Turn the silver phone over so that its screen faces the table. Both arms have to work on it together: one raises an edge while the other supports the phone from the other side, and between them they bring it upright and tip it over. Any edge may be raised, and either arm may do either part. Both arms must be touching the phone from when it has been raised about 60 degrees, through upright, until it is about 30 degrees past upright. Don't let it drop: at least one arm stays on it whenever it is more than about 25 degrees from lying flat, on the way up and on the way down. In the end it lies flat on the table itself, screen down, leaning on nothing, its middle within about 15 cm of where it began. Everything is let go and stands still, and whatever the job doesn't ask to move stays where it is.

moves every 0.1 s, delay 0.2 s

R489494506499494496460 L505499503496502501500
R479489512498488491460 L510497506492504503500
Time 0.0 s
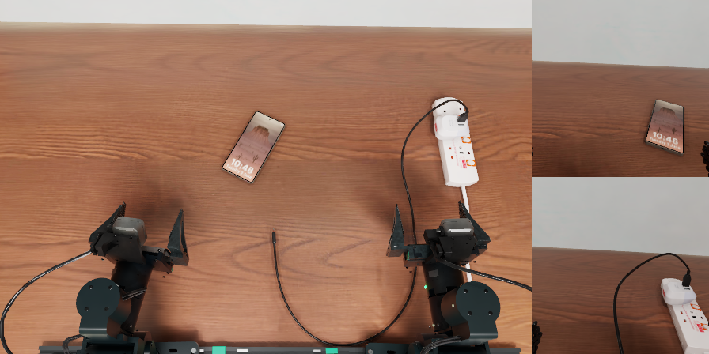C569 R567678306498507600599486503102 L451683307518512598598491483103

R470486517497482488470 L514492510490506504500
R464478519500478486489 L515482514493507505500
R460476522502476485495 L515482517494507506500
R457480524503476485500 L517486519494508507500
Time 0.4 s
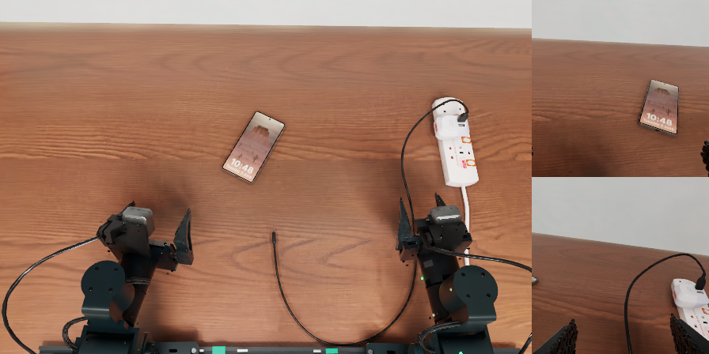C569 R563679310489513598597480513055 L454687308523526594597489479103

R456486525503476486500 L519489522494508507500
R457490525504476486500 L519491524495508507500
R469489517505482490500 L513490518498506505500
R469492517506482491500 L513493518499505505500
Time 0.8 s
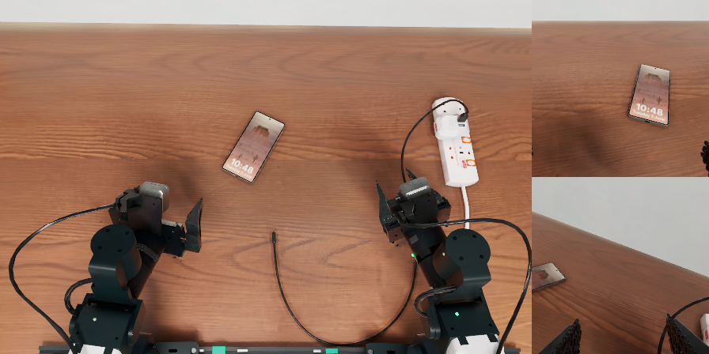C569 R551676319469518593588468535053 L459688314528541587596491473103

R465493520507480491500 L517493521499507506500
R469493518506483492500 L515493519499506505500
R468502516505482492500 L516496520499506505500
R466501517508481492500 L518498523499506505500
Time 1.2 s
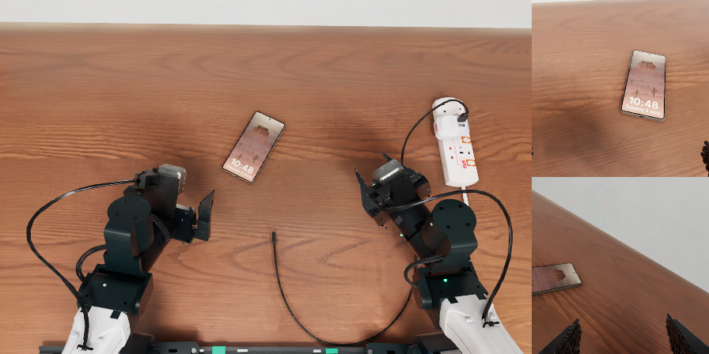C569 R543679326456521587577460549053 L464691319532550581594492468103

R468502517506483493500 L517498521499506505500
R468508514506482493500 L516501520499506505500
R466510515508481494500 L518502521499506505500
R468511513507482494500 L518502520499506505500
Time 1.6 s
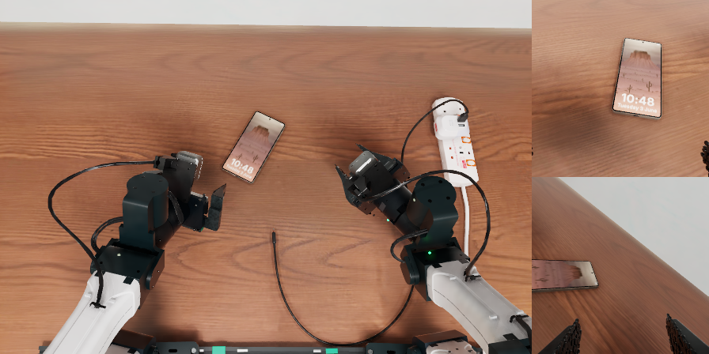C569 R535684331444524580566454560053 L469695324534557575593494463103

R468518509506482494500 L517504519499506505500
R467518508508482495500 L517505519500505505500
R468521508508482495500 L517506519500505505500
R470525504507482495500 L517507517500505505500
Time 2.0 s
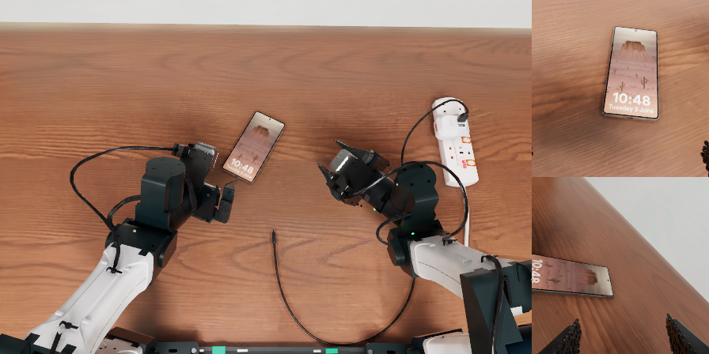C569 R527691336434524571553447567053 L473701329535564569591495458103

R472522502507483496500 L515505516501505504500
R475519500507485497500 L514503515501505503500
R478516499506487498500 L512502513502504503500
R482511500505489498500 L511499512502504502500
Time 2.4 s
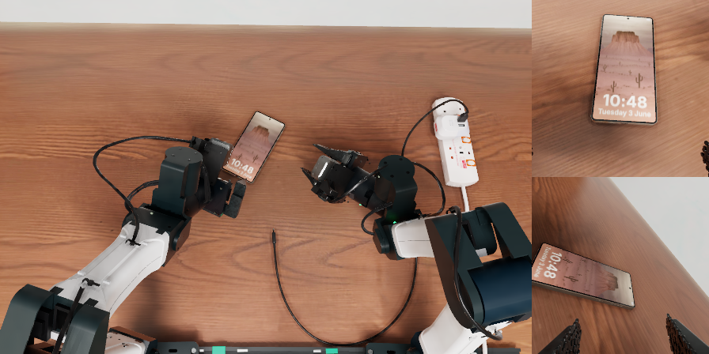C569 R519701337425525561539442572053 L477707332535569564589496455103

R486504500504492499500 L510499512503503502500
R489498500504494500500 L509498513504502501500
R491496500504496500500 L509499513504502501500
R492497501503496501500 L508499512504502501500
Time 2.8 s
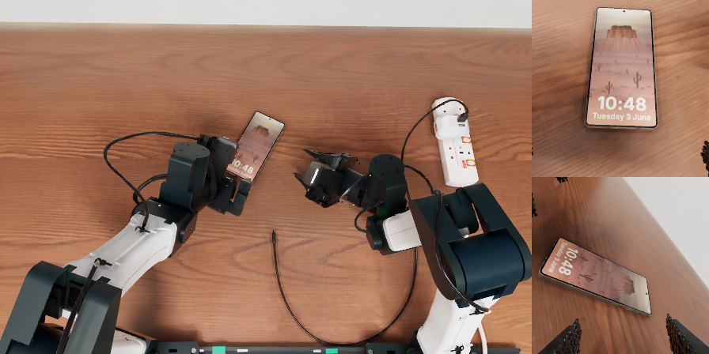C569 R516706337421525556532440573053 L479710334535570562588497453103

R493497501503497501500 L508498512504502501500
R493497501502497501500 L508498512504502501500
R494498500 L507498512503501501500
R496498500 L506496510503501501500
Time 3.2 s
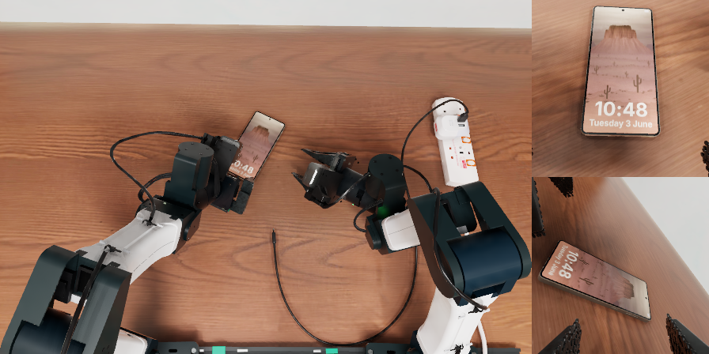C569 R515705337420524555531439572053 L481713335536570562588497453103

L506493509504501501500
L506491508504501500500
L505491508504501500500
L505492508504501500500
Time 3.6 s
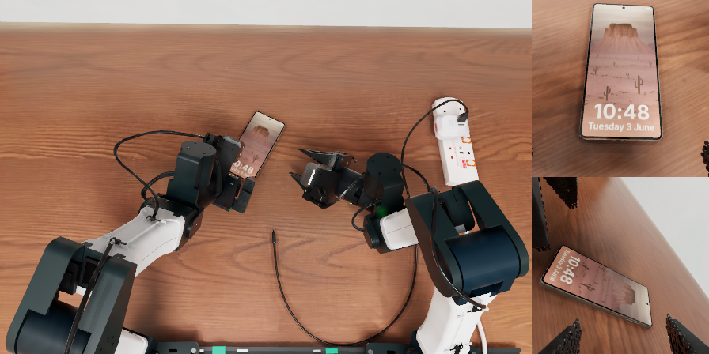C569 R514705337419523554530438573053 L481714336535571561588497453103

L505492507504501500500
L504494506
L502497503
L501498502
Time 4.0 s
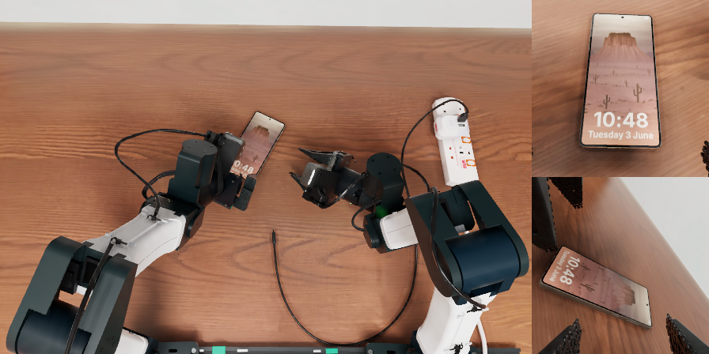C569 R514705337419523554530438572053 L482713337536569563588498452103

hold
hold
hold
hold
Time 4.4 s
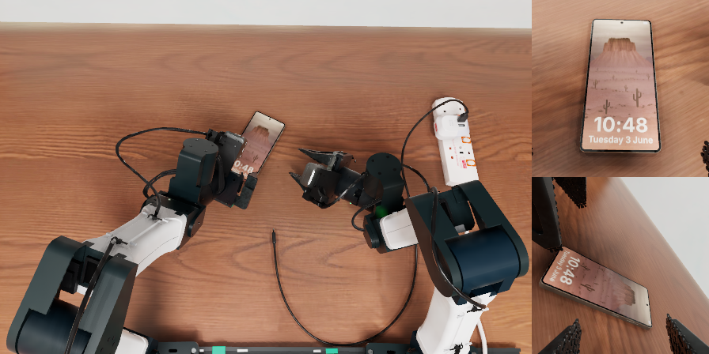C569 R514705337419523554530438572053 L482712338536568564588499452103

L507507511
L514514523
L517520528
L512517520
L508516514
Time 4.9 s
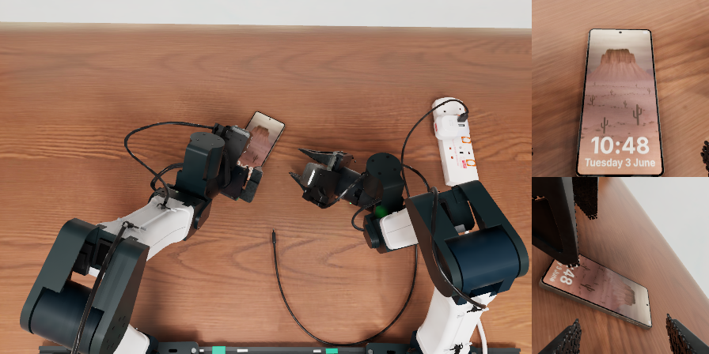C569 R514705337419523554530438572053 L485715343536568564587499451103

L506516511
L505518510
L503515505
L501513502
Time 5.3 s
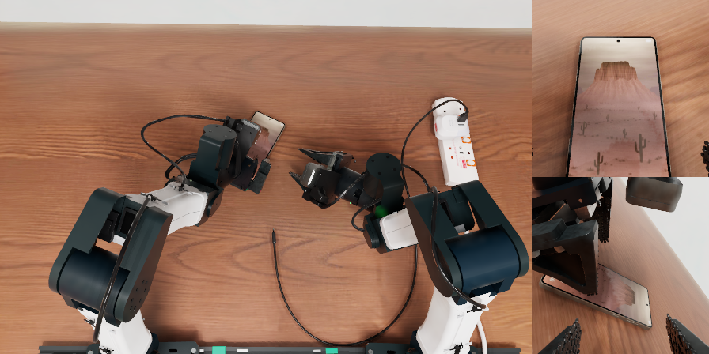C569 R514705337419523554530438572053 L489721349536568564587500450103

L500511500
L499512499
L499511497
L499512497
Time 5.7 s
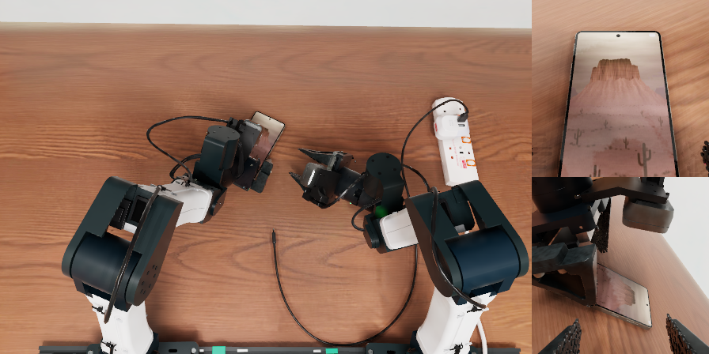C569 R514705337419523554530438572053 L490724351536567564587501450103

L499512496
L498514496
L498512495497499499500
L498510495497499499500
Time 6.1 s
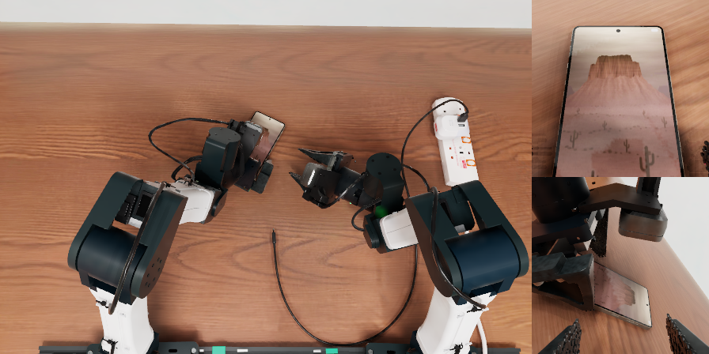C569 R514705337419523554530438572053 L490726351536567565587501450103

L498507495
L498506495
L498506495
L497506495
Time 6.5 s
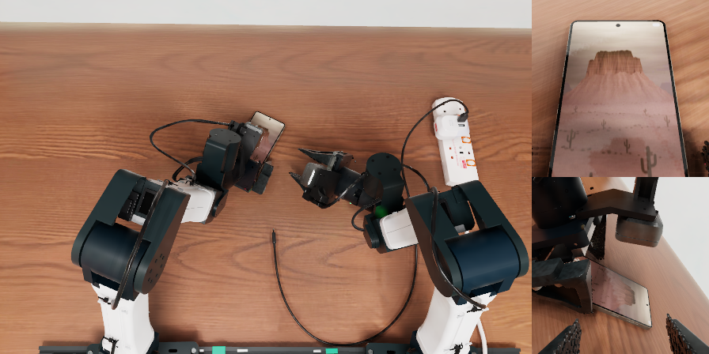C569 R514705337419523554530438572053 L490727351536567565587500451103

L497506494
L497505495
L497505495
L497504496
L497504497
L497504497
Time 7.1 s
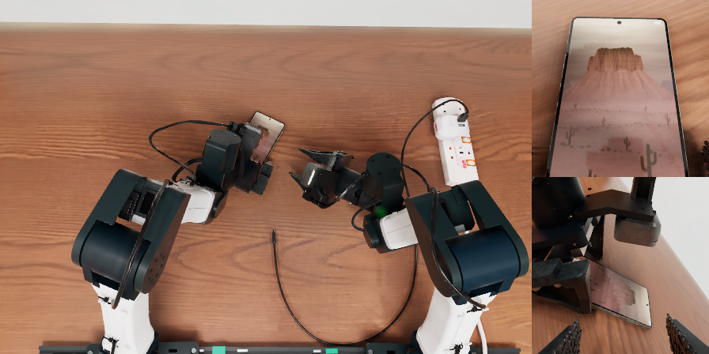C569 R514705337419523554530438572053 L490728351536567565587499452103

L498504497
L499504496
L499504496
L499504497
L499504497
L499503497
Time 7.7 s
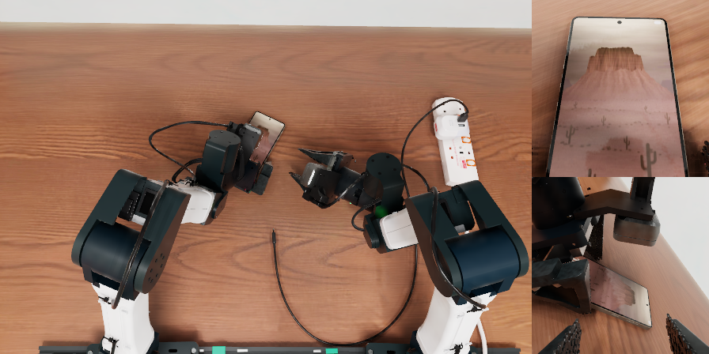C569 R514705337419523554530438572053 L490728351536567565588499452103

L499503497499500501460
L499503497499500501460
L499503498499500501460
L498503498499500501460
L498503498499500501460
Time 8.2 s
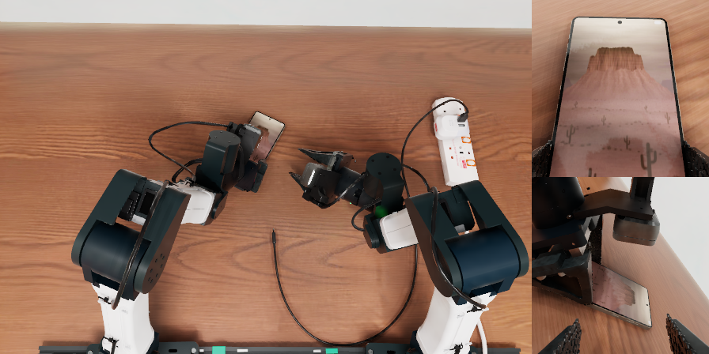C569 R514705337419523554530438572053 L490728351536567565588499452078

L499503498499500501460
R498501502 L497488495498500501504
R495502504 L495473493497500501500
R495502505500499500500 L496470495
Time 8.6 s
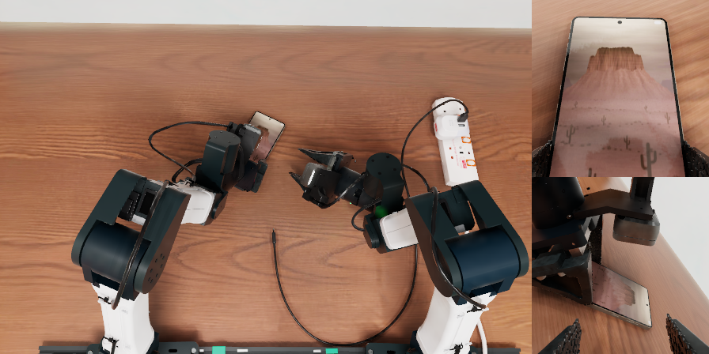C569 R514705337419523554530438572053 L490728350536567565588499452078

R495502506 L499461502495501501490
R494502506 L500455506490501502490
R492503506500499499500 L501448510487502501504
R492504506 L503447515488502500500
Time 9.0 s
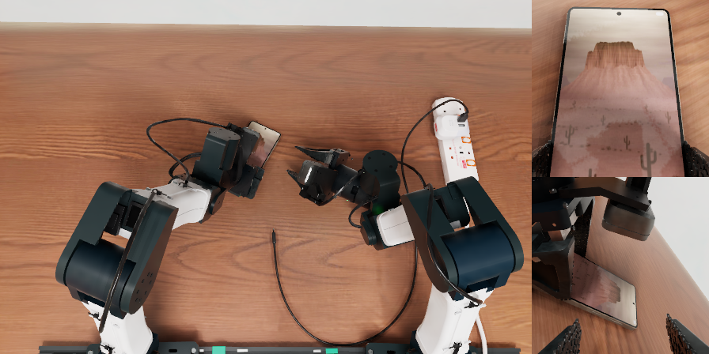C569 R512705339418523553530438572053 L487725344531579552587497452078

R493505507500499499500 L504449518489503500490
R493507507 L506451522489503499490
R492507506499499499500 L509455530491504499504
R492506506 L510458532491505498500
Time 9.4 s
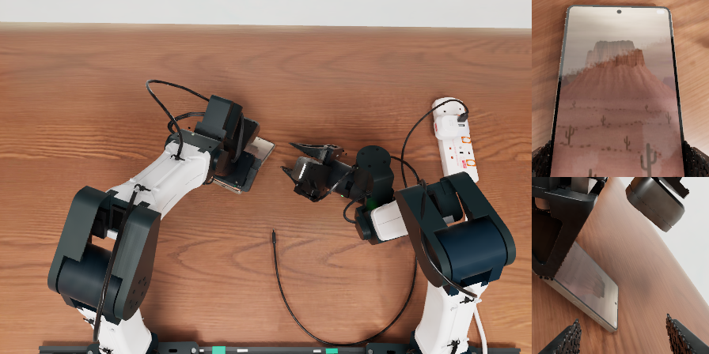C569 R509705341417522552529437572053 L484717338523594524588490453078

R493507506499499499500 L511462532491506498490
R493507507 L511466531491506498490
R493507507499499499500 L511471530491507499504
R492507506 L510476527490507499500
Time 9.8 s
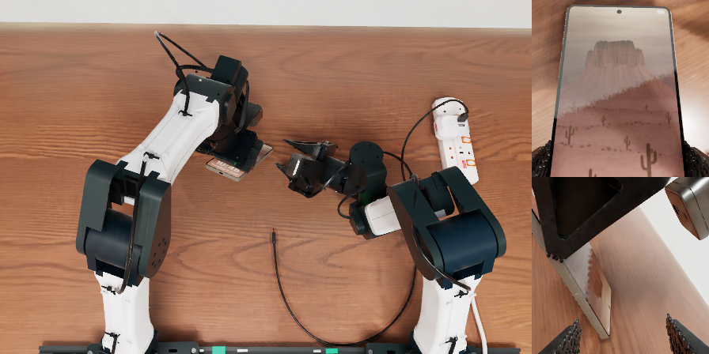C569 R506707343417522551527436572053 L484710340516598494587483454078

R488507508 L509481526498505496490
R485508509 L509486525506503494490
R484507510 L507487520509502494504
R487507509 L506486516508501495500
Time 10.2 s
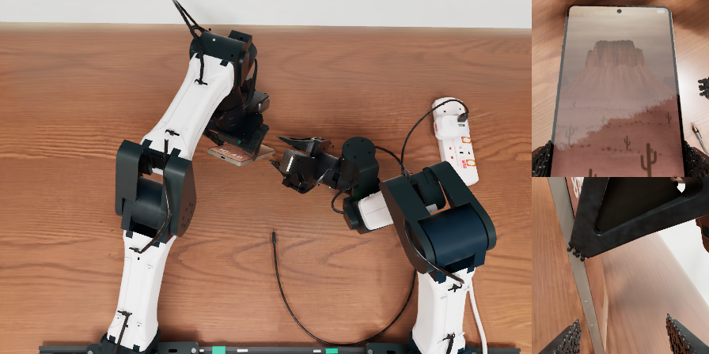C569 R503708346416522550526436572053 L485707342512597478586479453078

R492506507 L505486516508501495490
R494506506 L505486516508500495490
R494506506 L505487513507500495504
R493506506 L503491508504500497500
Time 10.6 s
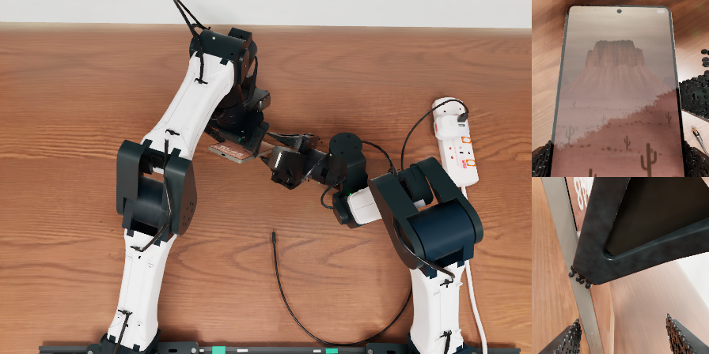C569 R498709348416522549526435572053 L485707344513597480585478451078

R493507505 L502492505503500498490
R494507505 L502494503
R496506503 L500497501501500499504
R498505502 L500497500
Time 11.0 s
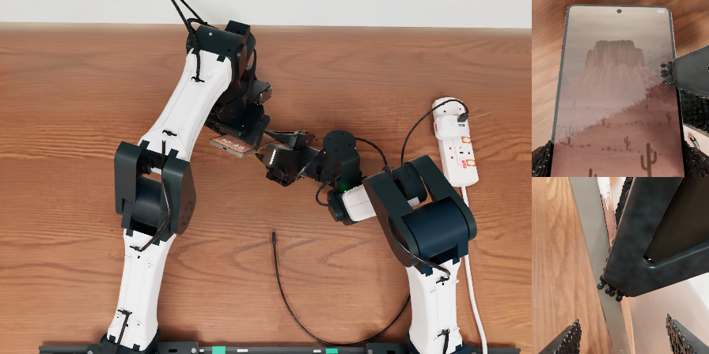C569 R496709350416522550526435572053 L486705346516597483584478451078

R500504501 L500497500501500500490
R500504501 L500497500
R500504501 L500497500500500500504
R500504501 L500498499
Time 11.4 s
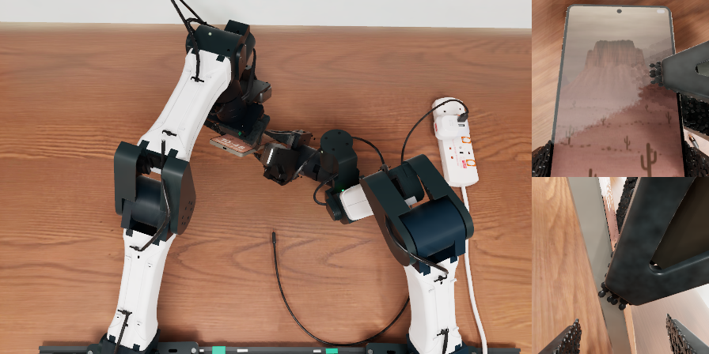C569 R495710350416522550526435572053 L486705346517597484584477451078

R500503500 L500498500501500500490
R500503500 L500498500
L500498499500500500504
L499498498
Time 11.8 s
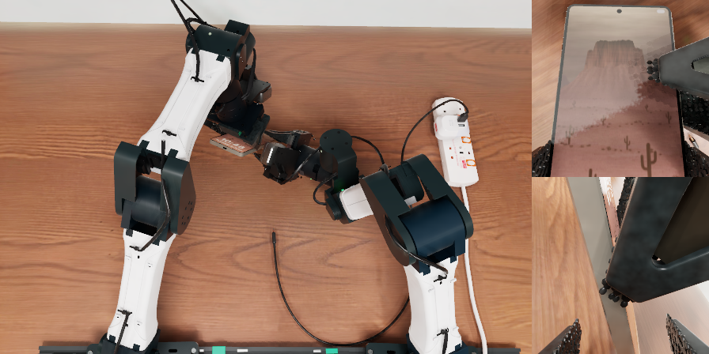C569 R495710350416523550526436573053 L486705347517597484584477450078

L500498499500500500490
L500498499
L500498499500500500504
L500498499
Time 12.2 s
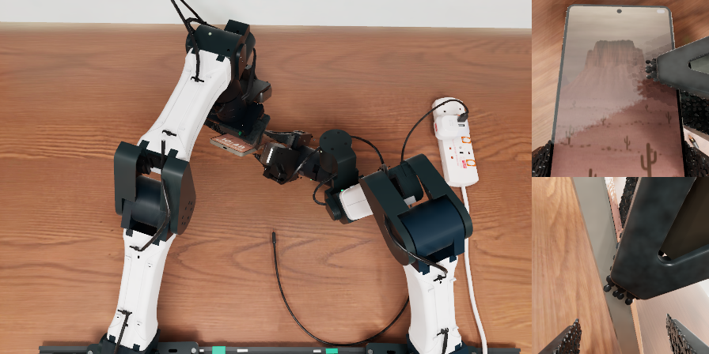C569 R495711350417523550526437573053 L486705347517597484584477450078

L500498500500500500490
L500498499
L500498500501500500504
hold
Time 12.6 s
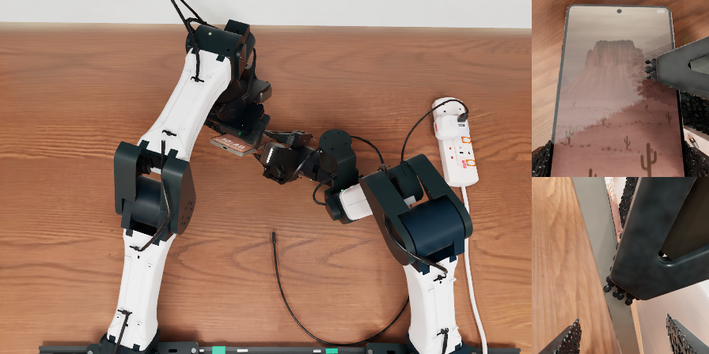C569 R495711350417523550526437573053 L486705347517597484584477450078

L500498499500500500490
L500499499
L500500500500500500504
hold
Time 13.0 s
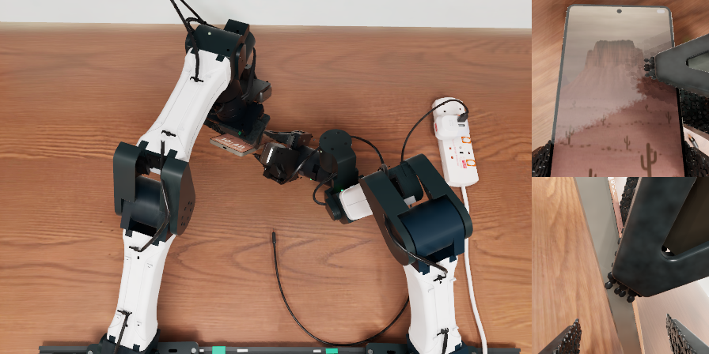C569 R495711350417523550526437573053 L486704347517597484584477450078

R501499502504498497483 L500500501500500500490
R501498505508497494483
R501497505509498495460 L500500501500500500504
R502496504508498497464
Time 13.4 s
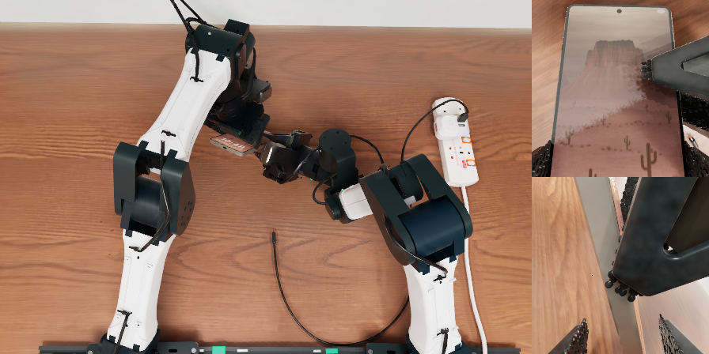C569 R495711351417525550524436573036 L486704347517597484584477450078

R503497502505499498484 L500500501500500500490
R503499501503500499492
R503498501503500499492 L501500501501500500504
R503499501503499499492
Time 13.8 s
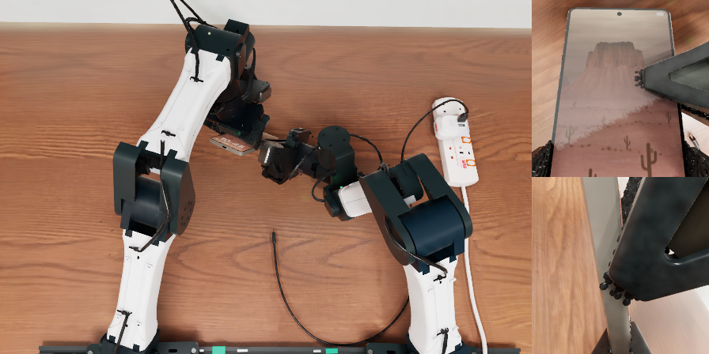C569 R495711351417524550522433570009 L486704346516597484584478450078

R504497500500500500492 L501498501
R503496498498501502492 L501497500
R505492494491502506492 L501492502501500499509
R507489490484504510492 L501488502502499499500
R506488488477505513492 L501485502504499497500
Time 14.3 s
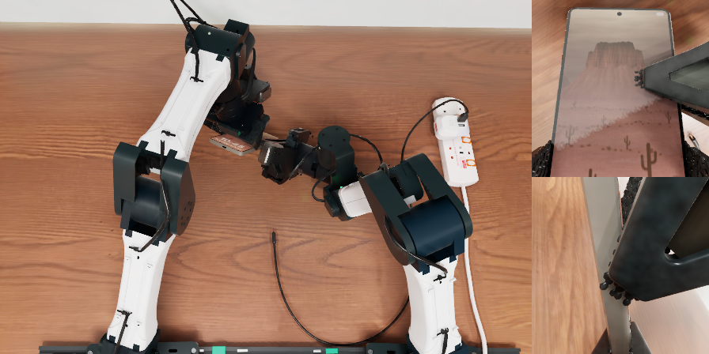C569 R495711351417524550523433570009 L486704346516597484584478450078

R505488487474506515492 L500486502505499497500
R502485487473507516492 L497484501507499498500
R500485486473507517492 L495485501507498498500
R499487486472507517492 L494489500507498498500
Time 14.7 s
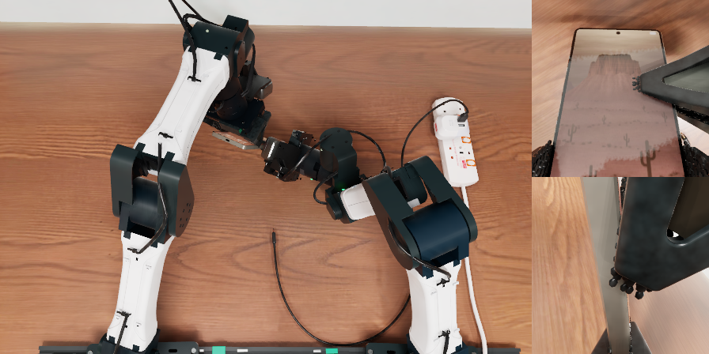C569 R495709350417524550532448579009 L488700347520597487584476451078

R498490486471507517492 L493493499507498498500
R497490486471508517492 L492495499507497498500
R496489486471508517492 L492495500508497497500
R497489486472508518492 L493496501508497497500
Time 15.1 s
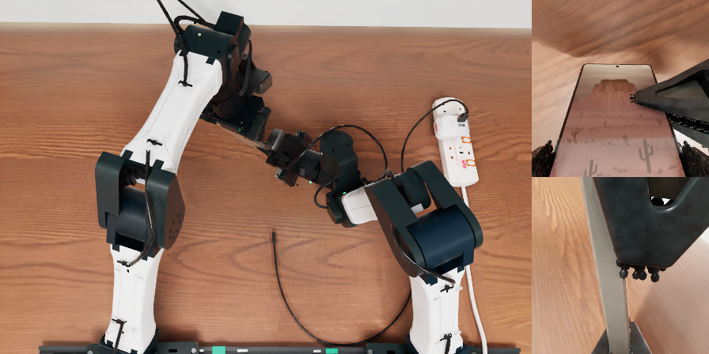C569 R495708347416524549543472586009 L488697348525597496583476450078

R497489486472508518492 L494497501508496497500
R497490486472508517492 L495500501507496497500
R496489486472508517492 L495502502507495496500
R495489486473508517492 L495504503507495496500
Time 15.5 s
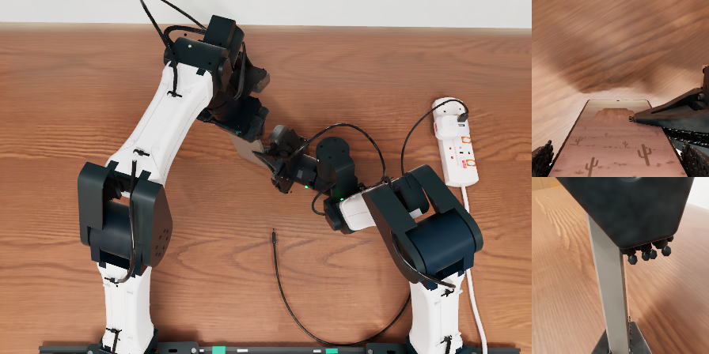C569 R493707344416524549550501586009 L489695348531595507582477448078

R495490486473508517492 L495506503507495496500
R495491486473508518492 L496509503506495497500
R495491486473508518492 L496510503506494497500
R494492486473508518492 L496513503505494497500
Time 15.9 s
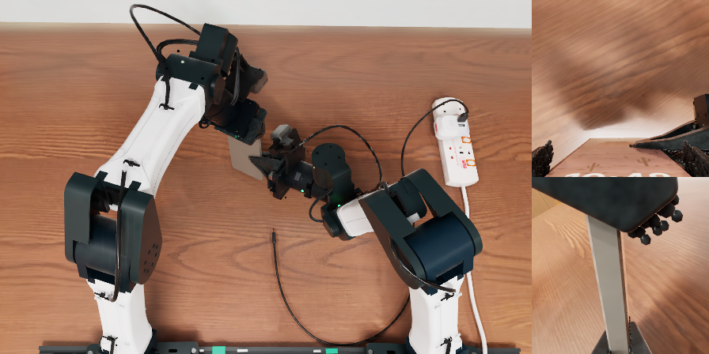C569 R491708341416525548554529579009 L490695350537591517582477447078

R494493486474508517492 L496515502504494498500
R494494487475508517492 L496518501503494499500
R495494489477507516492 L495518501502495500500
R496495490480506513492 L494517500501495501500
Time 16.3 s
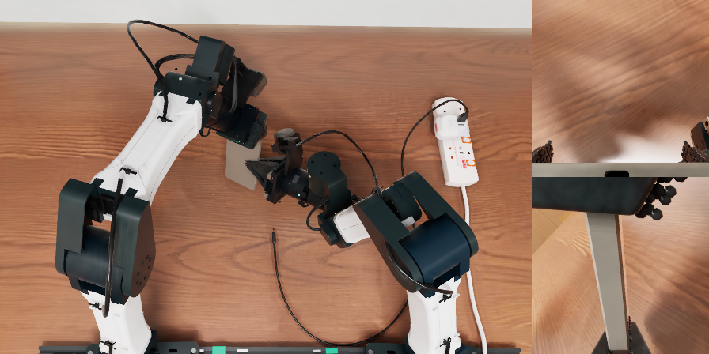C569 R490708338416525549554554564008 L491698351542587525581477447078

R497496491483505512492 L494518500500495502500
R498497492485505511492 L494519499499495502500
R498498493485505510492 L494519499499496502500
R498499493486504509492 L494520499499496503500
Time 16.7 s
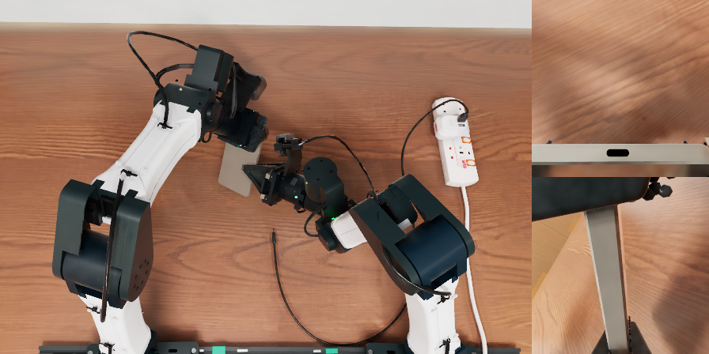C569 R488709335416524549549571550008 L492700351544585528581475447078

R499499494489503507492 L493519498498496503500
R500499495492503505492 L493517498498496504505
R500499496494502504492 L493515498498497504500
R501499496495502504492 L493515498498497504500
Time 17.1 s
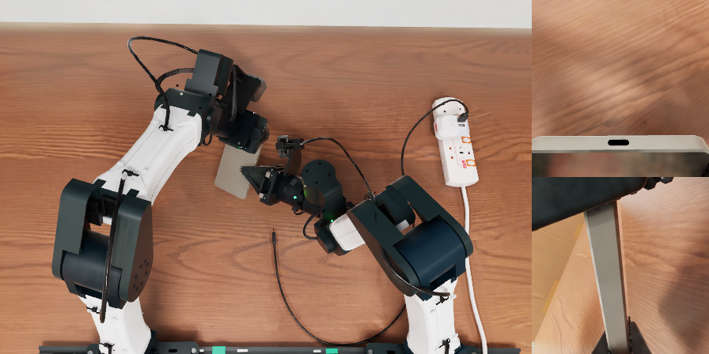C569 R487709335416524549547578543008 L492701352545584529581475447078

R501499496496502503492 L493515498498497504500
R501499497496502503492 L493515498498497504500
R501498498497502503492 L493512500499497504500
R501497501498502502492 L494510502500497504500
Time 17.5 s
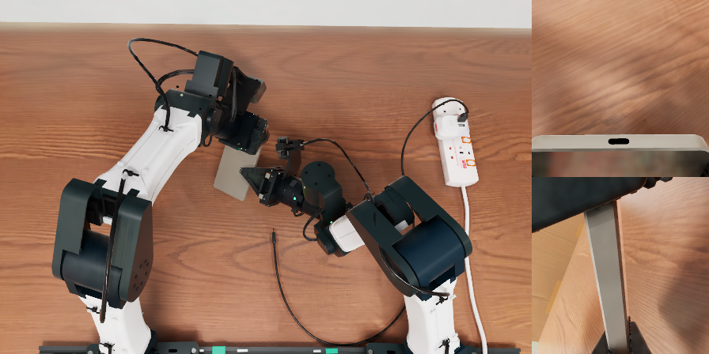C569 R487709333416524548546580540008 L492703351545585528581474448078

R502496502 L493509502500497504500
R501496502 L493507502500497504500
R501496502 L493507502500498504500
R501496502 L493506502500498504500
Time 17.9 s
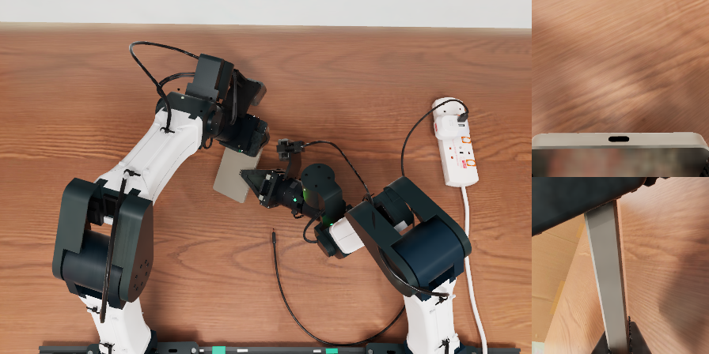C569 R487709333416524548544582537008 L492704350545585528581474448078

R501496503 L493506502500498504500
R501496503 L493506502500498504500
R501496503 L493506502500498504500
R501496502 L493506502500498504500
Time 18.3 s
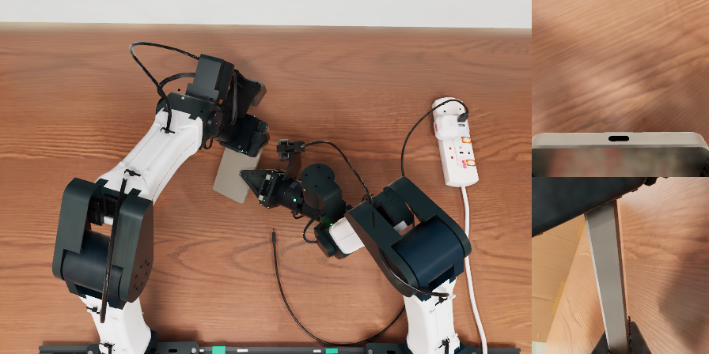C569 R487709333416524548544582537008 L492704350545585528582474448078

R501496502502501500540 L494505502500498503500
R501496502502501500540 L494505502500498503500
R500497500502499500534 L500502499
R499503496500497499509 L515496495497505492500
R498504495500497499505 L521494493497507489500
R497504495499497499500 L521493493497507489500
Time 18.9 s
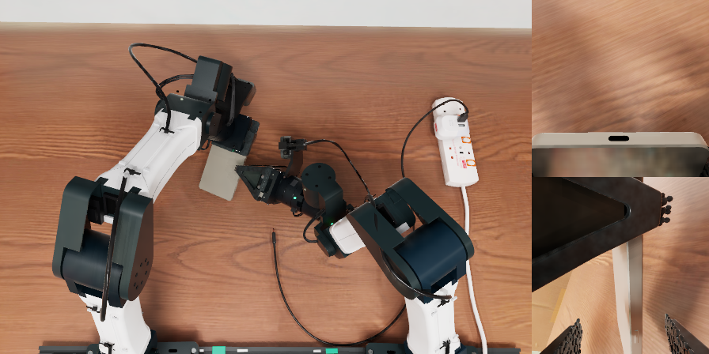C569 R488707335417522552545581537053 L485707353530589534588487455078

R498504496 L521492493497507489500
R499504497 L519492494498507490500
R508502491 L517492497499506491500
R518499486 L514493499499504493500
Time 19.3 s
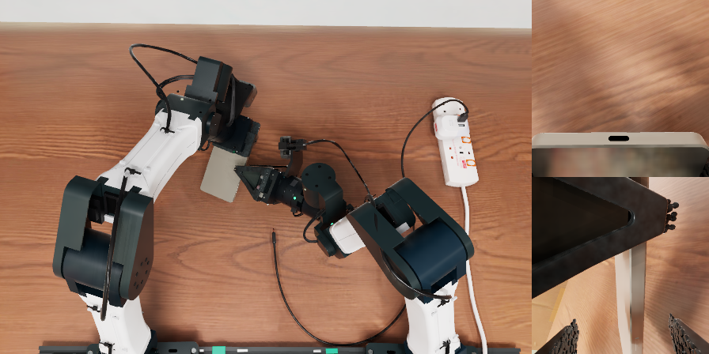C569 R488707334417522551545581538056 L486707352533589532587484454078

R526494482 L512497501498504497500
R530485484 L509503502496503502500
R529480485503499502500 L507513503493503509500
R526481485502499502500 L508520503492504513500
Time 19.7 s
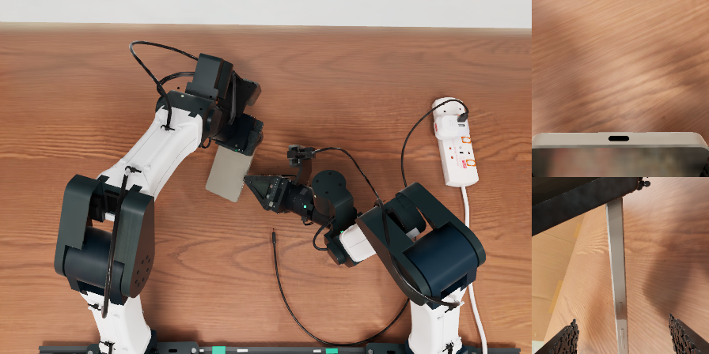C569 R494708329417525550546581536056 L488706352538588529585479452078

R519481488 L507525505492504517500
R513481491 L503527506493503518500
R507488495 L500527507494502518500
R504494497 L498524506496501517500
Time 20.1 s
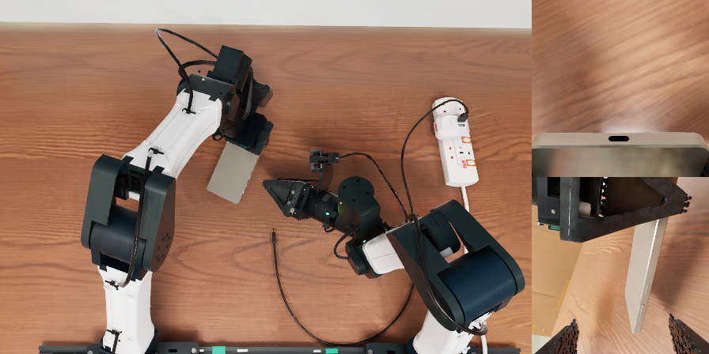C569 R502701325417523550545581538056 L492713352526595514585484450078

R502501498 L497521505497501515500
R503503499 L496513503499500511500
R502502500 L496510502499500509500
R502502500 L496509501498500509500
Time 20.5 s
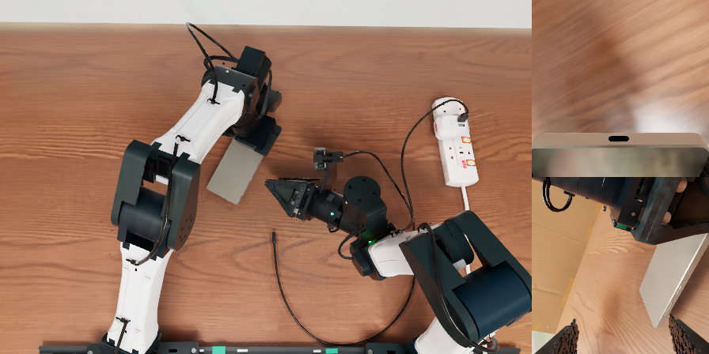C569 R502699324416522550544581539056 L492720353516598508586490449078

R502502500 L497510501498500508500
L498512500498500508500
L498512499498500508500
L498511499498499508500
